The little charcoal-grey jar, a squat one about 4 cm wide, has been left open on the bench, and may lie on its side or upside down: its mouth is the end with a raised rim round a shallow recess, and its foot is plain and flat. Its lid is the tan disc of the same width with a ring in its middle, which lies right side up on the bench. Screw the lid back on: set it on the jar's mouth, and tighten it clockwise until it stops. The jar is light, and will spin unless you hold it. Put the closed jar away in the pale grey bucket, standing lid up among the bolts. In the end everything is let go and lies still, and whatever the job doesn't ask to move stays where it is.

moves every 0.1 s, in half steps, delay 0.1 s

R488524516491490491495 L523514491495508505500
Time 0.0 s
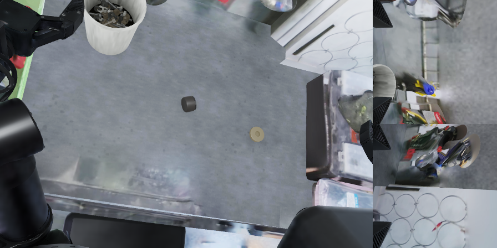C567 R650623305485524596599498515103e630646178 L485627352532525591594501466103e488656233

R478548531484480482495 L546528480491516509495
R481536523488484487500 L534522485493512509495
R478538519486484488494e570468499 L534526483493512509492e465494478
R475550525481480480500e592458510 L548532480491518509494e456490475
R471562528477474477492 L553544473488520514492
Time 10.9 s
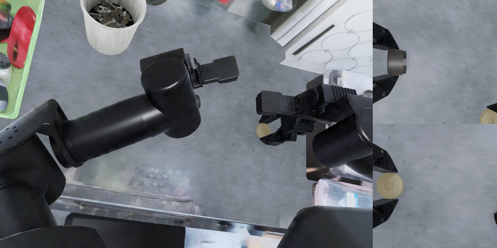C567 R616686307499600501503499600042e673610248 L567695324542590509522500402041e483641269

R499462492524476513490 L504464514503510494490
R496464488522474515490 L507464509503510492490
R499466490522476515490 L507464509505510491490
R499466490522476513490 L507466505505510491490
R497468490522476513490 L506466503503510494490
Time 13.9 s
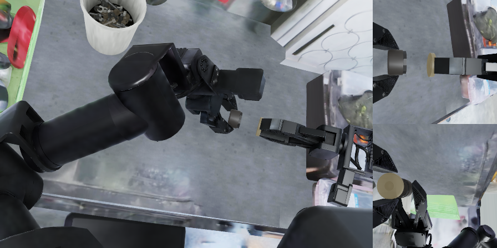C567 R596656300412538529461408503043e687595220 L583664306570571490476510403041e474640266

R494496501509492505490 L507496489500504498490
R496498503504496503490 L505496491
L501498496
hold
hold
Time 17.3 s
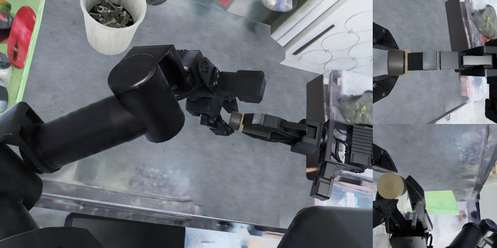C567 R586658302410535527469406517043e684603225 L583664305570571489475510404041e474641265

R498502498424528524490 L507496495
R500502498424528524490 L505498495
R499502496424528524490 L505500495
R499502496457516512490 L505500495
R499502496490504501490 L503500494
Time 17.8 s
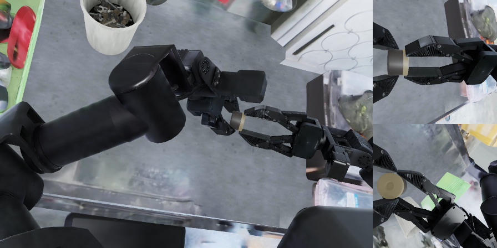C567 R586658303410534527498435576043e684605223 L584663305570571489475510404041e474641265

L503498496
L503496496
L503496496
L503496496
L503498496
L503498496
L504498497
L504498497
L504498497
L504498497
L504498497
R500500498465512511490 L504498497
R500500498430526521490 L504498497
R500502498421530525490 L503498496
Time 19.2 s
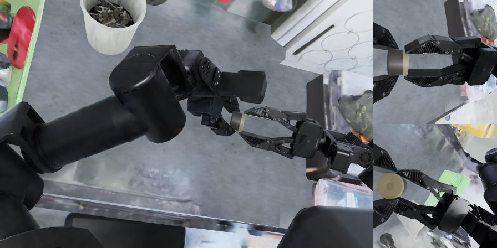C567 R586658303410534527504446584043e684604222 L584663305570571489475510404041e474641265

R499502496422528522490 L503500496
R500502498422528522490 L503498496
R500500498422528522490 L504498497
R500500498422528522490 L504498497
R502498500422528522490 L504496497
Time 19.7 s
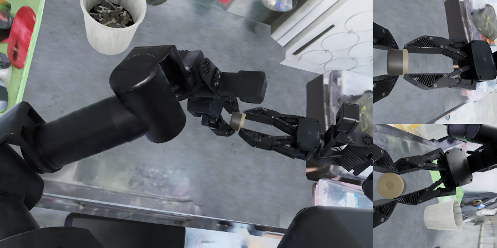C567 R586658303410534527537528589043e686600220 L584664304570571489475509404041e475641265

R502498500424528522490 L502496500
R500498502424528522490 L502496502
R501498504457516512490 L502496502
R503498504490504503490 L501498504
R503498504 L501498504
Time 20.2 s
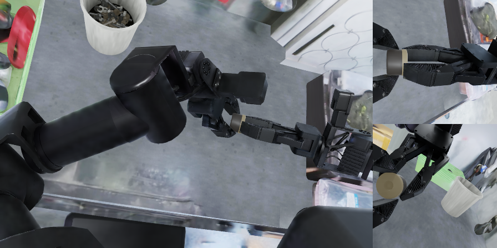C567 R586658303410534526543575550042e686600220 L584664304570571488474509404041e475641265

R503498504 L501498504
R503498504 L501498504
R503498504 L501498504
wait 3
R500500502465514511490
R500500502428526520490
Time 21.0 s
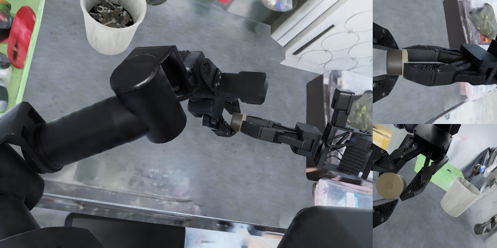C567 R586658303410533527542579544042e686600221 L584663304570570489474510404041e475641265

R502502500455516512490
R502500502490502503490
hold
hold
hold
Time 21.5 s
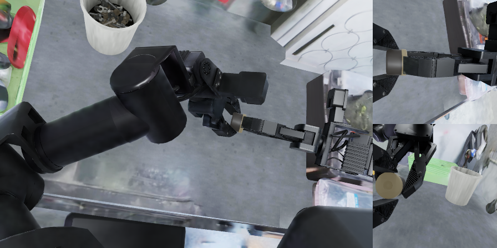C567 R586658303409533526539590519043e685601222 L584663304570570488474510404040e475641265

hold
L498500500500498500521
L498500500500498500521
L498502500500500500519
L498504498500500500508
L498504498
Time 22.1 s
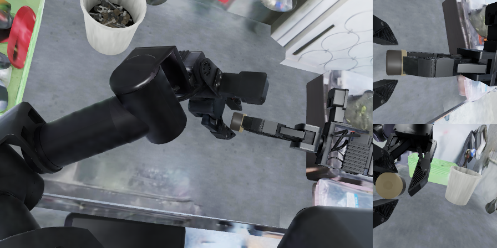C567 R586658303409533526539590519043e685601222 L584663304570570490475511404058e474641265

L500504498
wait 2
R509496495 L486508502
R521492491 L474512505
R519498508496500484490 L463508507
R509504525492500469490 L460498503
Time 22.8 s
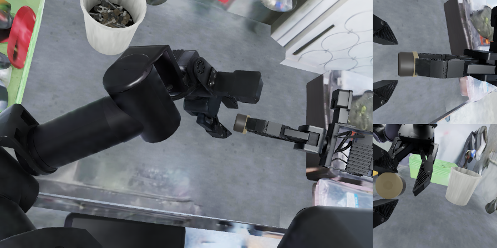C567 R589658302410536526541590518043e685600222 L581663305571570490475511404059e472640264

R497494539496498466490 L460490501
R495496541496496466490 L462488499
R491500541494496467490 L465486493
R490504544496498466490 L466482488
R483508543496498466490 L470480484
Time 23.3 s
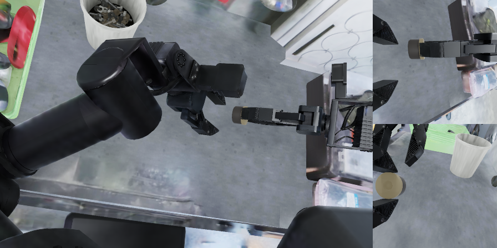C567 R589661310427565520568573512043e682603233 L573660305571570490475511404059e466638261

R481514541494496467490 L472480484
R477518541492496467490 L475480479
R475522542492498467490 L477478477
R471526540492496467490 L482478472
R469530542492496467490 L484478472
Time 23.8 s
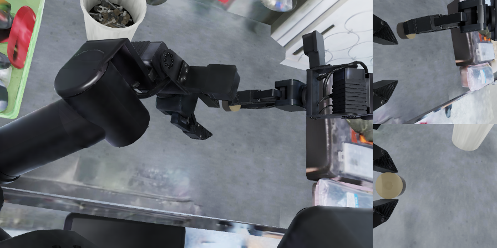C567 R586667319452587513587548508043e670608252 L567654301571570490475511404059e461637259

R467534543492496467490 L486476470
R465538543492498467490 L488476469
R463542543492498467490 L492478469
R461544541492498467490 L494480469
R473528526495498478490 L495486478
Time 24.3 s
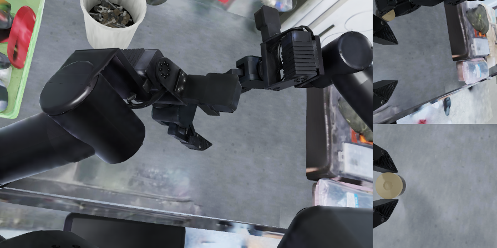C567 R578677330481598505598519508043e650608272 L564648294570570490475511404059e458636258

R477524521496498484490 L496490482
R483528524495500480490e432474537 L496490482
R477526521496498482490e426470536 L498490482
R487520522498498484490 L498492484
R492514515499500490490 L499494490
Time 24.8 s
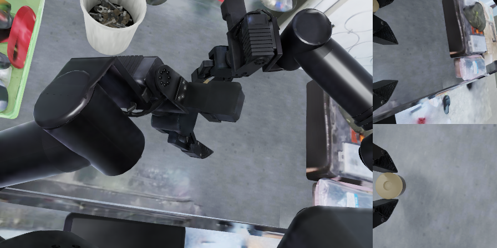C567 R573684335496600500600503509043e632604281 L563645290570570490475511404059e458635258

R495514505 L499492490
R500516502 L498492488
R500518498e494492503 L498492488
R497516496e495490505 L499492490
R502512502 L499494490
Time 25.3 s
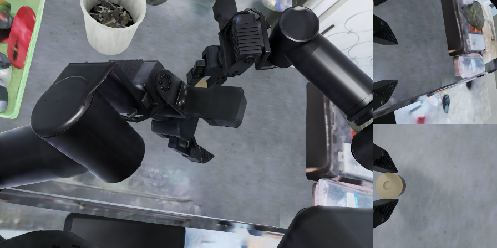C567 R571688336499600500600501509043e627603283 L563644288570570490475511404059e458635258

R500512502 L499494490
R500514500 L499494490
R498510498 L499494494
R497506496 L501496496
R497504496
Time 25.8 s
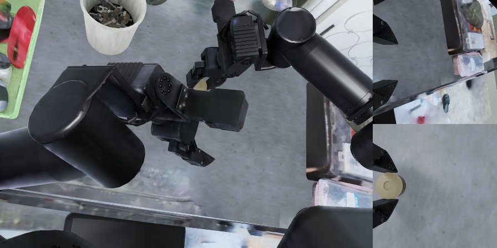C567 R572690337500600500600500509043e626603283 L563642286570570490475511404059e458635258

R497504496
R499504496
R500504498
R500504498
R500504498
R500504498
R500504498
R500504498
R502504498
R502504498
R502504498
R502504498498500500517
R502504498498500500517
R502502498500500500515
R498498500500500500507
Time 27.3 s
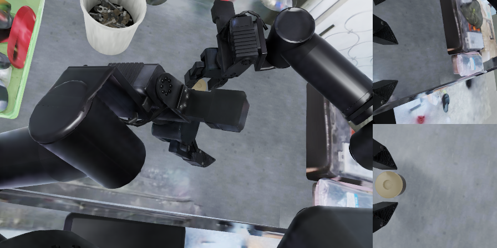C567 R572691337499600499600501509055e626603283 L563642286570570489475511404059e458635259

hold
hold
hold
hold
R500474500
R500452500
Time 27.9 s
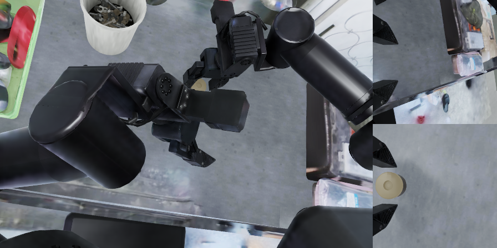C567 R572690336500600499600500509059e627603283 L563642286570570489475511404059e458635259

R526454497503500506500 L503518526501500510500
R551468489501500510500 L507534552503500520500
R566478483499502510500 L507536566503498526500
R562480480500502512500 L507534566505498526500
R564484478500500512500 L511534567507498525500
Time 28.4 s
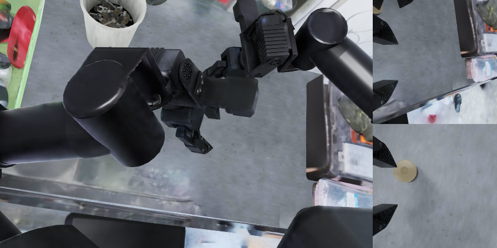C567 R581682333494600499599506509059e640600280 L564649294560579490474507404059e461629269

R564486478500500512500 L510534563505498524500
R564488478500502512500 L510534563505500524505
R568492477500502512500 L511538565505500526505
R566494479499500510500 L510536561505500524500
R564498480499500510500 L512534559505498524500
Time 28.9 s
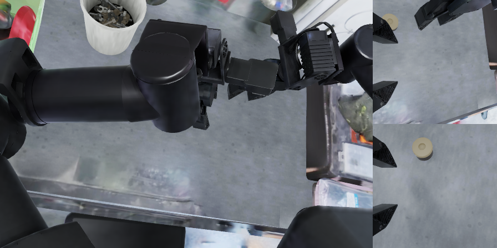C567 R597679327483599498598517509059e657599271 L566660309542591493474505404063e471619284

R566500477500502512500 L512538561505498526500
R566502477498502512500 L512536557505500524500
R566504477497502510500 L512536557505500524500
R566508479499502510500 L512538557505498526500
R562510480499502510500 L513534551505498524500
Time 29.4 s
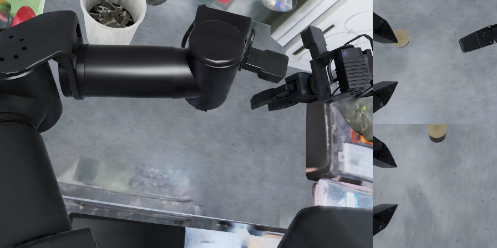C567 R612679322473596497596527509059e667599262 L569670323521598497474502403063e484612292

R537506487499502506500 L508518533504500514500
R516500496 L506516528501500510500
R502498500 L504520528502500512500
L505520526502500512500
L507514521503500510500
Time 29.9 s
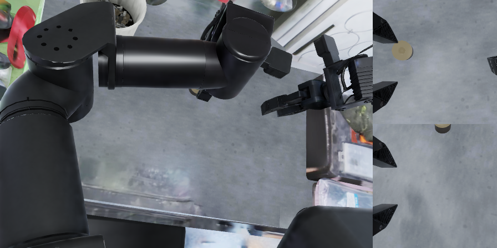C567 R619680319470595497595531509059e670599258 L570676331508600498474500403064e495608296

L505510520503498508500
L504508514
Re504486499 L502508514501500504500
Re504484501 L502508512501500506500
R504500501 L502508512
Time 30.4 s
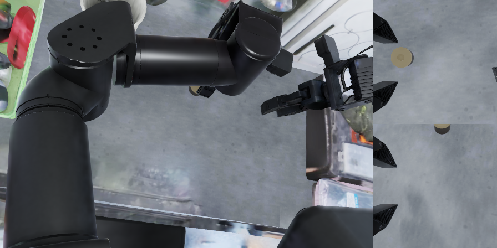C567 R618680319469595497595531508059e670599258 L571678334503600499474500403064e500607296

L504508512503500504500
L499506510
L501502504
L499500504
L499500504
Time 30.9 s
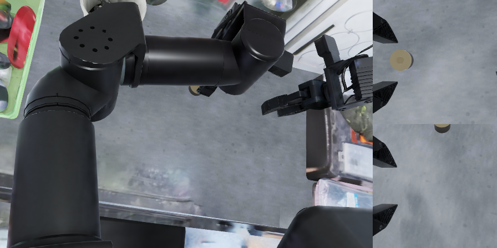C567 R619680320469595497595531508059e670597258 L572680336501600500474500403064e503607296

L499500504
L499500504
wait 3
L500524502
L501548504
L501552494
L501544492
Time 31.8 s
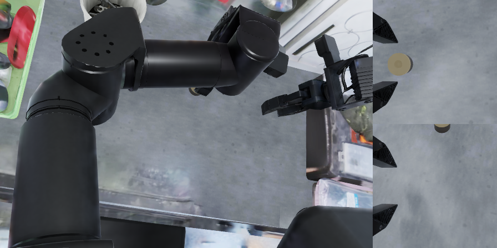C567 R619680320469595497595531508059e670597258 L571685338500600501475501403064e504609296

L501530496
L501522496
L503512496
L503508496
L503506496
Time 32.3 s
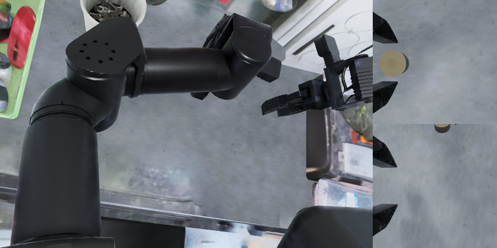C567 R619680320469595497595531508059e670597258 L571690337500600501475501403064e505612294

L501506496
L501504496498500500460
L501504496498500500460
L501502496498500500460
L501502496498500500460
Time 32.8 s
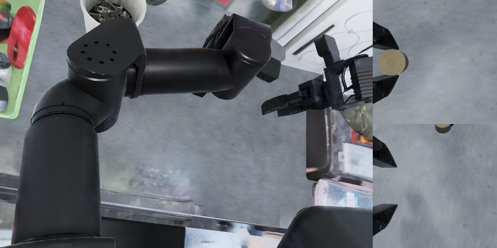C567 R619680320469595497595531508059e670597258 L571691337500600500475500403042e505612294

L501502496500500500460
L501502496500500500460
L501490496
L501478496
L502454500
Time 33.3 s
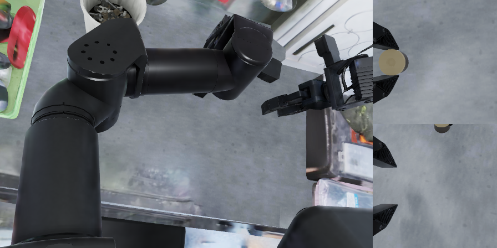C567 R619680320469595497595531508059e670597258 L572690337500600500475500403042e505612294

L500436502
L501456504
L501482504
hold
hold
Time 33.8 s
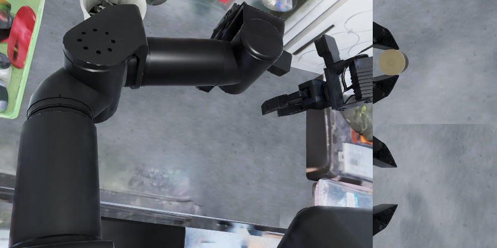C567 R619680320469595497595531508059e670597258 L572681337500600500475500403042e503606296

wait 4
L489460506500506500490
L475418511500514500490
L463396529502516500490
L458396532502516500490
L448402537504516499490
L442408538504518499490e440424504
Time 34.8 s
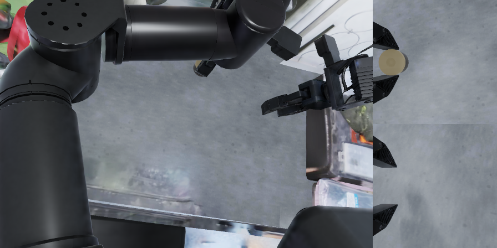C567 R619680320469595497595531508059e670597258 L564662340500600499462499407042e494596299

L429422544502518500490e435428498
L418426553504518499490
L419450547502514500490
L429468542502512500490
L438478534502510500490e462470489
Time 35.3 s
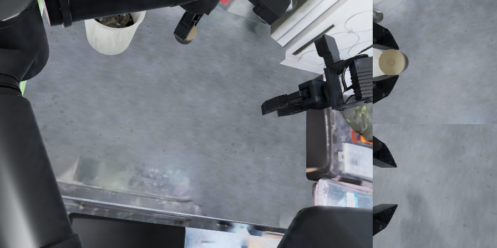C567 R619680320469595497595531508059e670597258 L547646349500600499446499416042e480583298

L436484537502510500490e466470488
L431488541502510502490
L432494537500508500490
L432502533500508500490
L432508535500510500490
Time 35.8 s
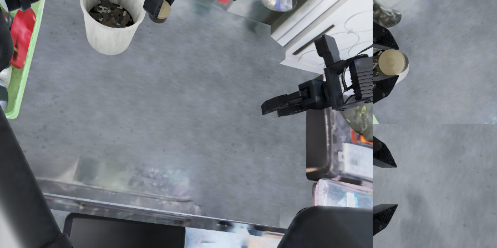C567 R619680320469595497595531508059e670597258 L532643357500600500437500422042e472580295

L438510532500508500490
L460510519e494490497
L470512516500502500490e496488499
L468506518500506502490
L470506518
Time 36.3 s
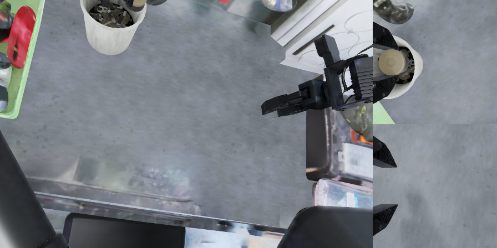C567 R619680320469595497595531508059e670597258 L520645363500600500432500426042e470579294

L478508513500502500490
L483508508
L485508508
L485508508500502500490
L487510506e502490500
